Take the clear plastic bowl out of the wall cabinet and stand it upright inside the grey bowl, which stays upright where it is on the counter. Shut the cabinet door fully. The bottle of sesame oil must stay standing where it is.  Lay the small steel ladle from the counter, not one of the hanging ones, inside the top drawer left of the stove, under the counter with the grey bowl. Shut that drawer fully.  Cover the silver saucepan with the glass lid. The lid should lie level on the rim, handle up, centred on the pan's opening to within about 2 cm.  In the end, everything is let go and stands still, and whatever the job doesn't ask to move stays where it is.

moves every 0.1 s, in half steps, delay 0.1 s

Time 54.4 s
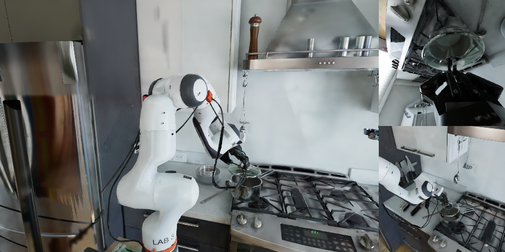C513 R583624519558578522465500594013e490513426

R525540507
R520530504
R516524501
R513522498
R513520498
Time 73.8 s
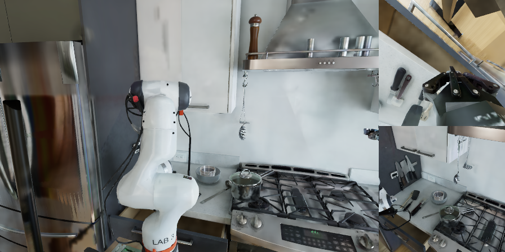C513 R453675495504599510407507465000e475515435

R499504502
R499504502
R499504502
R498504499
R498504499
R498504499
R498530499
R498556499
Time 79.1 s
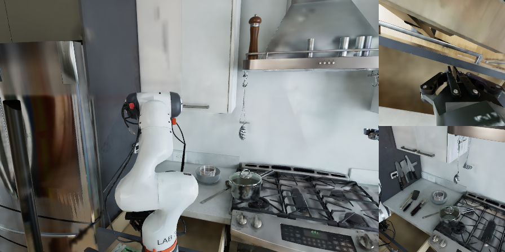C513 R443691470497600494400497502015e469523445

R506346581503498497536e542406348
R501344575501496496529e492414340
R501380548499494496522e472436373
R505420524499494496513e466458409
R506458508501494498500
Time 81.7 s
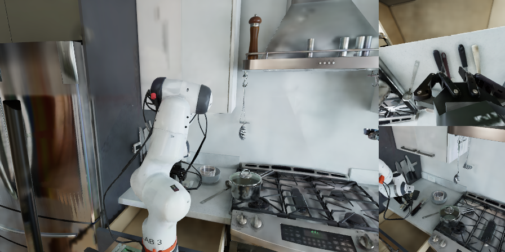C513 R497653533510598516416500555051e499517431

R775502586517568486500e622566525
R713508562512554489500e594556519
R726510545512552489500e596558515
R702516527510548488500e584556512
R668516517510540488500e570548510
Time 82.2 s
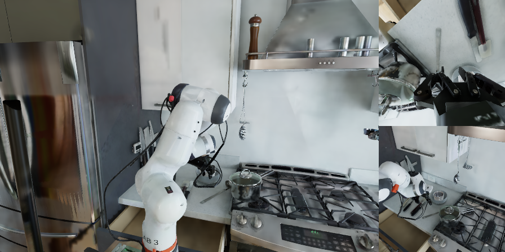C513 R536649541523595519436500577051e512523431

R607522512506526493500e551540511
R552528509503516497500
R516528509499510498500
R506526508499506498500
R505524506499506498500
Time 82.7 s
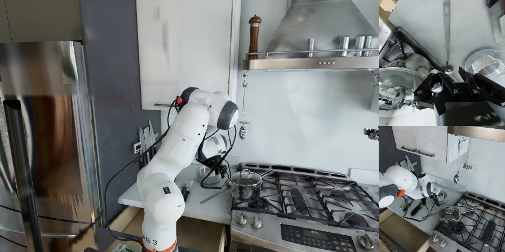C513 R549649542527594520444499583051e518526431

R507524506
R507522506
R507518506
R505510504
R504504501
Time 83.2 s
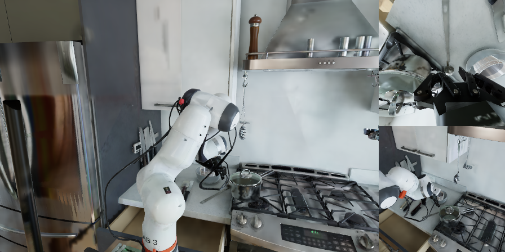C513 R549652543528594519446500584051e519528432

hold
R501496498
R499496498
R499496496
R499496496
R501496496
R501496496
R501496496
R499496496
R506524502498500499493
R512554510498498499493
R516582517500498500495
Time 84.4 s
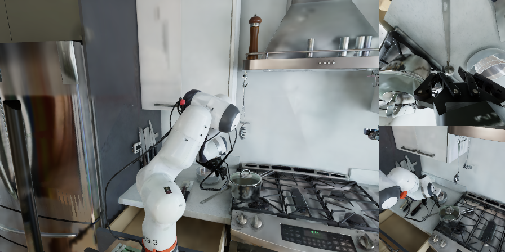C513 R551653543530594518446501584044e520530434

R510576522
R506582529503500505500
R505576533504500507500
R505572533505500506500
R503566532507498506500
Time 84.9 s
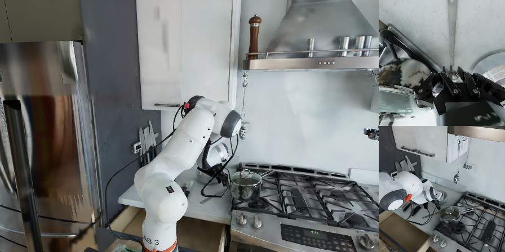C513 R553665543531594516446504584044e523536438

R500554529507498506500
R497546526507498506500
R495540524507498506500
R494538521507498506500
R493536519507498506500
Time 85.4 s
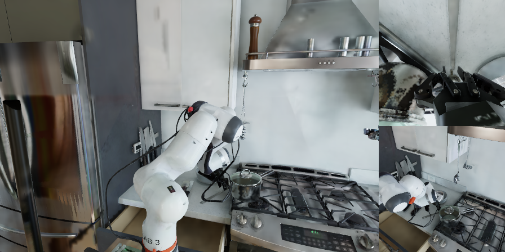C513 R554672544531594516446503584044e525541441

R493536519507498506500
R493536519505498506500
R493536519505498506500
R491530518507500506500
R491524518507500504500
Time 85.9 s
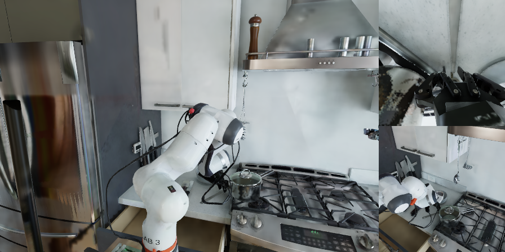C513 R554675545531594516446503584044e526543443

R491520516507498504500
R493516517505498506500
R492516514505498506500
R492516514505498506500
R492516512505498506500
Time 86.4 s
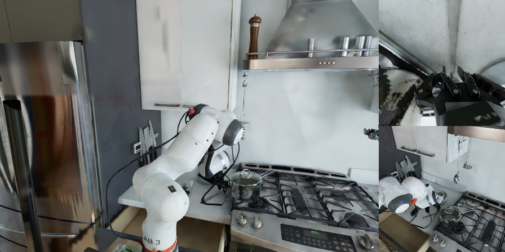C513 R554676546530594517446502584044e526544443

R495512509
R498506506
hold
hold
hold
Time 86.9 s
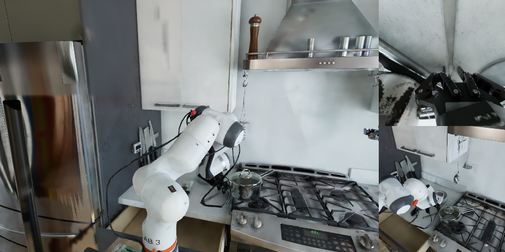C513 R553678547528594519445500584044e527545444

hold
R501498498500500500460
R501498498500500500460
R499500498500500500460
R497502495498500499469
R497502495498500499479
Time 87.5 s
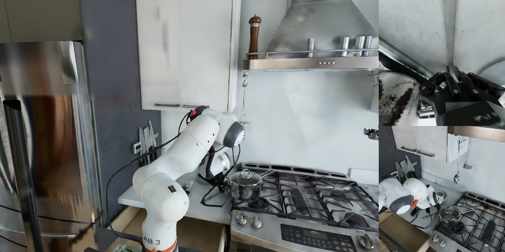C513 R554677547529594519445500584014e527545444

R497502495498500501486
R498502493498500501488
R500502494498500501488
R500502494498500501488
R500502494
R500502494
R500502494
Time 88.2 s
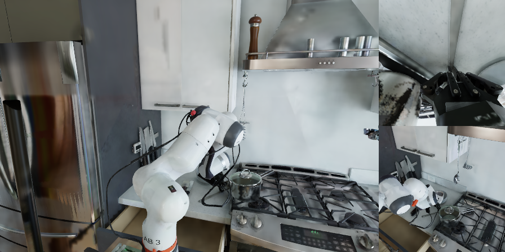C513 R553677548529594519445500583013e527545444

R500502494
R500472494
R500442494
R502414494
R504386495
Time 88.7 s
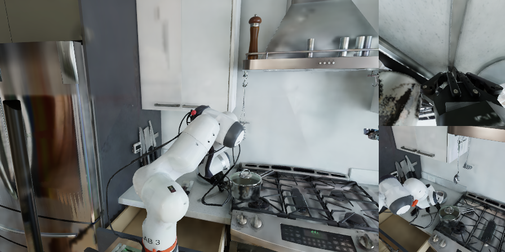C513 R553675548526595518445499584013e527544443

R502402494
R498428491500500494490
R497456489
R496474491
R497478495
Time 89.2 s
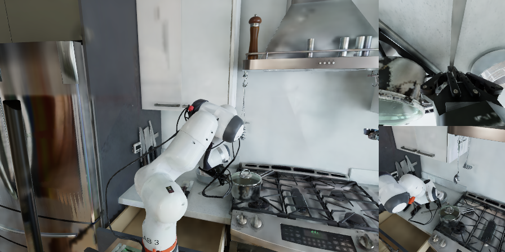C513 R553666547527594518445499583013e525538439

R501476498
R502476499
R501480498
R501486498
R498496499
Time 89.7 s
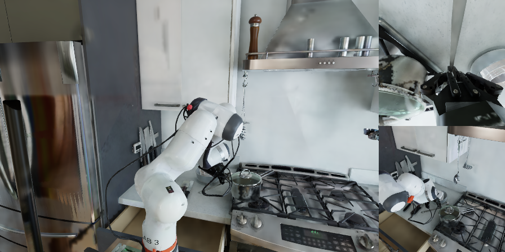C513 R554662547529594519445500583013e524537438

hold
R499504502
R499504502
R501504502
R501504502
R501504504
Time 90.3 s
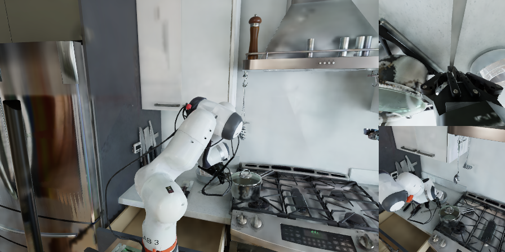C513 R553662546529594518445500584013e524536438

R499504504
R499504504
R499504504
R474500490500484500490
R446496478500468500490
R425492466500452500490
R417482457500444500490
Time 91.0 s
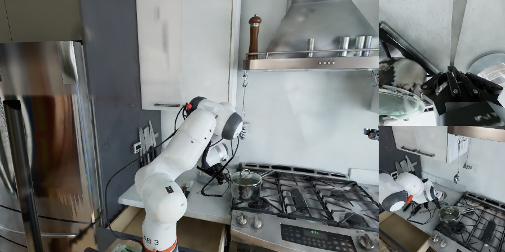C513 R547664545525595520438500579013e523535437

R417476449501440498490
R418472445503438497490
R416472445504438495490
R417472443504438495490
R414472444501438496490
